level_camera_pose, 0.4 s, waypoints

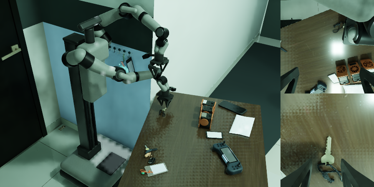R 168 1209 1622, 1 100 1, 78 -1 -62, 42. L 111 909 1553, 0 100 -3, 57 2 82, 89. Camera 1244, 0 56 83, 100 0 0
R542802656501600501578499438042 L528727638500600497557502582089

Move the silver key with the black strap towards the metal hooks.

R542799654501600500578499437043
